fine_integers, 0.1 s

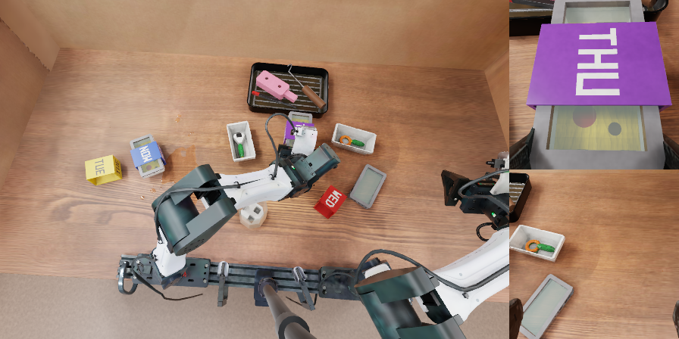R 223 -423 270, 81 1 -58, 1 -100 0, 94. L 348 -76 99, 76 -6 -65, -8 -100 -1, 70. Camera -19 39 858, 37 1 -93, 6 -100 1
22337,-42265,27003,-27911,-148,-14381,9402,34777,-7570,9859,28298,-1253,13026,7042

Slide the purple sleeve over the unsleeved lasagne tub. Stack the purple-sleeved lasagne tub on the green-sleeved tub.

22323,-42285,26978,-27912,-149,-14382,9480,34790,-7635,10076,28223,-1205,13021,9240
